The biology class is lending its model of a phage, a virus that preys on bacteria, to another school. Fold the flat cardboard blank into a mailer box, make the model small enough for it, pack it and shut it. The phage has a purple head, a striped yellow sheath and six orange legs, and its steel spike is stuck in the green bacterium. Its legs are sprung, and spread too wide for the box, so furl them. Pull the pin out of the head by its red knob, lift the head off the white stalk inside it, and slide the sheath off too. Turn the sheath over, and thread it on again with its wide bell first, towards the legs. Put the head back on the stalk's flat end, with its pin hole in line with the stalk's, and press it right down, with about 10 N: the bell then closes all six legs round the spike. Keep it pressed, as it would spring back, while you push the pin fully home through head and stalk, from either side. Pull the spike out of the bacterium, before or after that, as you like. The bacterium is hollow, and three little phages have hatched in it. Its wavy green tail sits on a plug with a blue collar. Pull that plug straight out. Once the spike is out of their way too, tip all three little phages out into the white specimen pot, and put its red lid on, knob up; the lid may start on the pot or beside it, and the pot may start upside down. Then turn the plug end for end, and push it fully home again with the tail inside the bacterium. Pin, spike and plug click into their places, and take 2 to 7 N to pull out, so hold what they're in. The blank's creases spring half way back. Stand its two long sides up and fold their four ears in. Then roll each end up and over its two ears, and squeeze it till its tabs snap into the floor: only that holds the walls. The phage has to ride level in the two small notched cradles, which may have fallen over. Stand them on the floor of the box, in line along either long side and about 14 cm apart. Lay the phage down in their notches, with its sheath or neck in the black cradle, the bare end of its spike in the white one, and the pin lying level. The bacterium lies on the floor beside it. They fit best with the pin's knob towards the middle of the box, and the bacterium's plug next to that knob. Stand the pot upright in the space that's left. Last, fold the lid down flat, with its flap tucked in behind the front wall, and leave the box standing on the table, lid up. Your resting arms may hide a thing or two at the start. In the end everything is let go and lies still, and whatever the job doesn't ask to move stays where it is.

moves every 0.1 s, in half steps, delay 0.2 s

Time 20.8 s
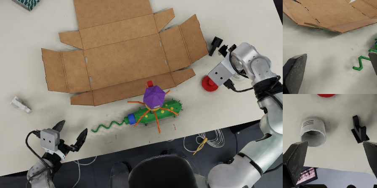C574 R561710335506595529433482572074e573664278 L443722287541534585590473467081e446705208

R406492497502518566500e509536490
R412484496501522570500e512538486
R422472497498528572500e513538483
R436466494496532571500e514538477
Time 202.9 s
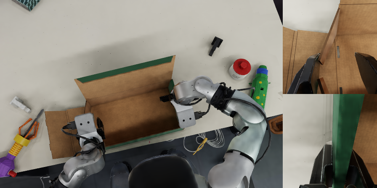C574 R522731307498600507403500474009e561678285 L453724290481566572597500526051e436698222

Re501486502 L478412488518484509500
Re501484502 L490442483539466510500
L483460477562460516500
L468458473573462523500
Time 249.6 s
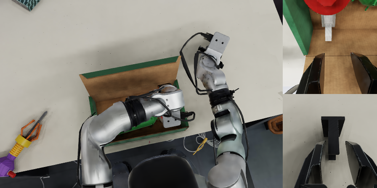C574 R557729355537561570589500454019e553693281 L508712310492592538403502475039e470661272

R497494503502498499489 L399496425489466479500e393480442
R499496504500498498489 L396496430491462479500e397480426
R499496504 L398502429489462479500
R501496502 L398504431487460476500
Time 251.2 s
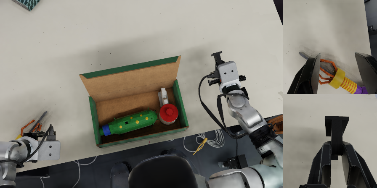C574 R555716336480536591593477530012e583688255 L422714270518595525504524403045e430658218

R450448429529422474490e515472465 L407516483514414479500
R448452427528424472490 L415516487516412486500
R441458425525426465490 L442514493514424493500
R435462424521428464490 L464512497511438499500
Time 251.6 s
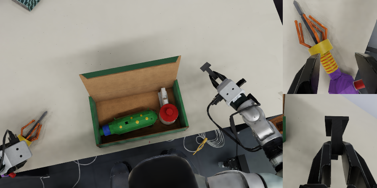C574 R547710324443529577565459564012e587681248 L405717265516591538552525418045e430660220

R422466424521428460490 L478512497506452501500
R417470427519432457490 L487512501506462501500
R411478434518436453490 L490506499506474501500
R408480439519440451490 L494502500504480501500
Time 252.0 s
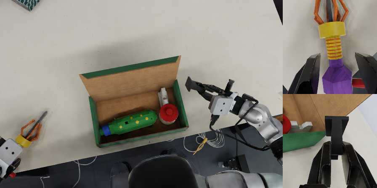C574 R534704310421537548519440578012e588673249 L398720265501588547576529443045e430659217

R408492450518444447490 L494500500502488500500
R412506455515450442490 L496498501502492500500
R420522467516456438490 L496496499
R432544475514462429490
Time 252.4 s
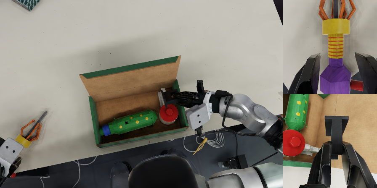C574 R514696301420555523469428562012e584666260 L397721265496588547581531450045e431659216

R438542491520466429490 L498496500
R441536504526468430490
R448536518530470431490
R450534526533470434490
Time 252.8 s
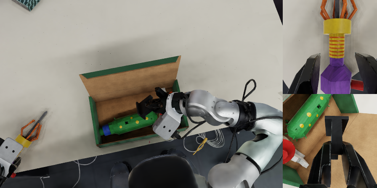C574 R497697295440579512428440534012e568671281 L397720265495588548582531451045e431658216

R450532533537468437490
R453528538541466438490
R463520538536472449490e406452497
R473516534529478460490e426454490
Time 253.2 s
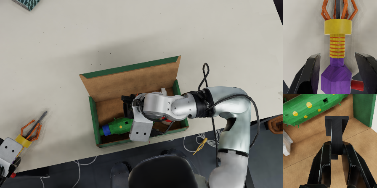C574 R486701296470593521405469501012e546665290 L397720265495587548582532452045e431658215

R484516529518486471490
R486516515510488478490
R489508512505494487490
R487500509504496493490e476476490
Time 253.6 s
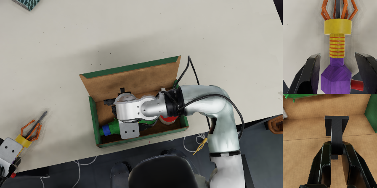C574 R481704301489593535402495482012e532658289 L397720265495587548582531452045e431658215

R492496508e485478492
R493498502
R497504497496504501490
R494500499
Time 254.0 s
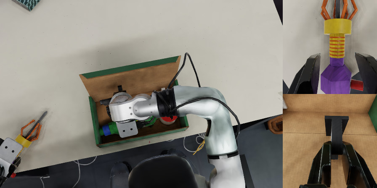C574 R479704303493592540403502478012e528655288 L397720265495587548582531452045e431658215

R494498499497504503490
R494496499497504505490
R494496499
R496498499
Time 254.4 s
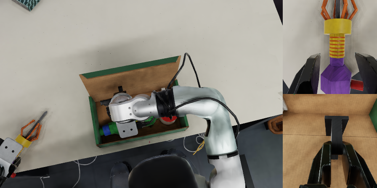C574 R479705303493592539402502478012e528655288 L397720265495587548582531452045e431658215

hold
hold
hold
R495530503504500499490
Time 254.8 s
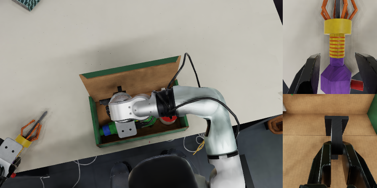C574 R479705303492592538402500479012e528655288 L397720265495587548582531452045e431658215

R492558506508500500490
R491566510513500499490
R497556514511500499490
R498548510508498500490
R500542508
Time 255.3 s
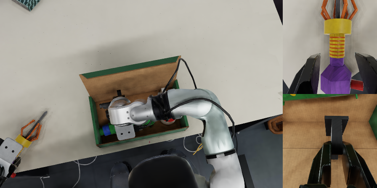C574 R478714302492592539402501480012e526660288 L397720265495587548582531452045e431658215

R500534506
R501526504
R499522504
R499518504
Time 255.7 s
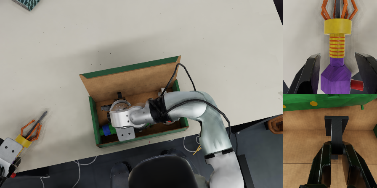C574 R478721303492591541402500480012e525664288 L397720265495587548582531452045e431658215

R499518504
R499516504
R500518502
R500514502
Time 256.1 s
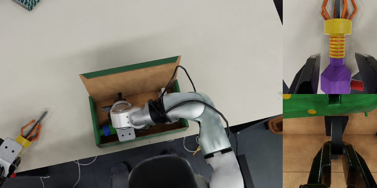C574 R478724303492591541402500480012e524666288 L397720265495587548582531452045e431658215

R500508502502498499514
R500502502502498499514
R500500500502498499511
hold
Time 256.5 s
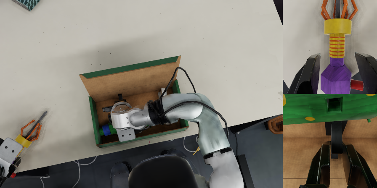C574 R478726303492591541402500480018e524668287 L397720265495587548582531452045e431658215

hold
hold
hold
hold
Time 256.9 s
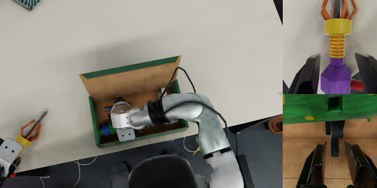C574 R478726303492591541402501480024e524668287 L397720265495587548582531452045e431658215

hold
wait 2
R500484500 L500526515479502503500
R500468500 L499552527457502508500
R499454498 L494560525463500509500
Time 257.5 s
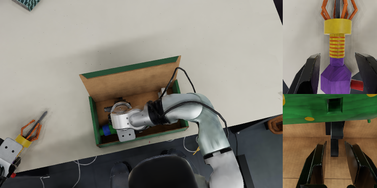C574 R478726303492590542402501479024e524667287 L397721265495588547582531452045e431659217

R501450494 L482546514483496510500
R502438490 L484530506497496505500
R502426490 L492520506
R528422478483518518526 L495508505502498500460
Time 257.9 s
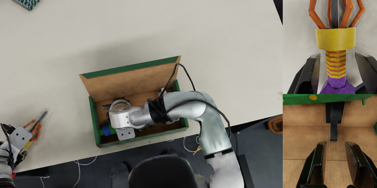C574 R477718304492590544402502479024e526663288 L397731269493595531580524446045e428662225

R555426469468534537526 L495504503501500502460
R578428468461550550514 L497500503501500502469
R578430462460548552500e630476492 L498502501500500502473
R578434468462550550500e626480474 L500502502500500500473
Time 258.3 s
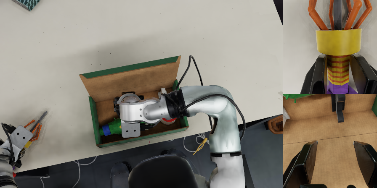C574 R485705303486592537401487494049e537656289 L397732270492595532581525447027e428664227

R584438478463554548500 L500502500500500500473
R581446483461554546500
R584446495464556544500
R578450501464554544500 L500464500
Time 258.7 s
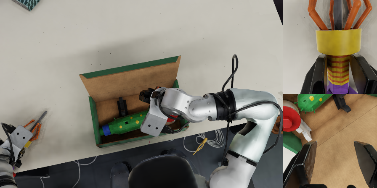C574 R502693300469592525413462532050e560654284 L397732270492594532581525447027e428663227

R578452511464556544500 L502428499500498502490
R571460520462556544500 L536412503500500508490
R567464529462556544500 L570420508500500515490
R557474537460554545500 L608440521499514510490
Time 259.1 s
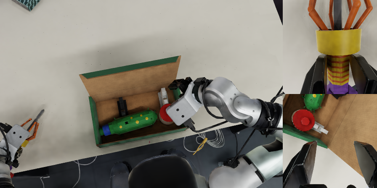C574 R518686302455587521443454569050e577653271 L397725270491594532582525449027e429661224

R553480544460556545500 L614450531502524509490
R543492550457556547500 L616454538505530503490
R536498554457556549500 L615456542508532502490
R516508558456554553500 L619460545509534498490
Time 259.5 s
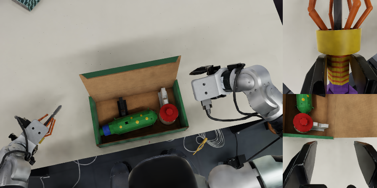C574 R529683308442579520481464591050e581652263 L414716272490594532577527443027e431657217

R504516559455552555500 L621464543507536498490
R492518549463542548500 L621466545507536496490
R485516542471532542500 L619468545507536496490
R484512531479524534500e497530520 L618472547507536496490
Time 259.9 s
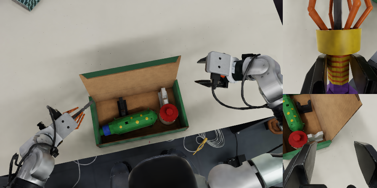C574 R531686317427566521517488598050e580655266 L435710279499593535565527429027e430657222

R487508526483520527500e498528516 L616474548507536496490e506508588
R489492520493514521500 L614478554507536496490e515514597
R492484516498510516500 L614472562514534495490
R498490510497506512500 L607470575517532498490
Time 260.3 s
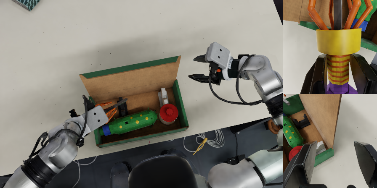C574 R528691322420556522531507595050e580660269 L457708286511594533548524416027e431656236

R499492506498504508500 L605482572513532499490
R501492504499504506500 L577492569510522502490
R501492502 L554496565511516507490
R501492502 L536498554511510507490
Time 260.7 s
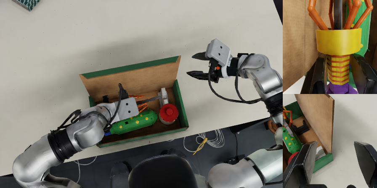C574 R528690323419553524533509594050e579661270 L477708296520593531529525408027e438658254

R501492502 L531496547511510505490
R501494502 L522490536512506503490
R502496500 L517486531512506501490
L513482524510504501490
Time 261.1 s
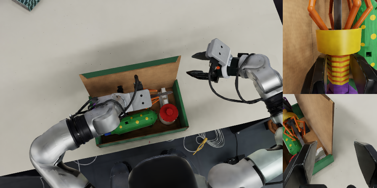C574 R527689323418552524534510594050e579661270 L484711303519593530522526406027e445660262

L508480518510504501490
L504480516510502501490
L505480514510504501490
L505480514510504501490
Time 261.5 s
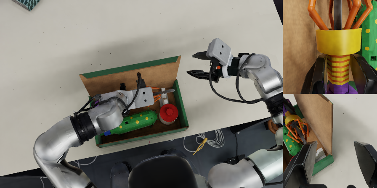C574 R528689323418551525534510593050e579661270 L485711304519593530521526406027e446660263

L505480514510504501490
L506484510506502500490
L505490505
L503492503
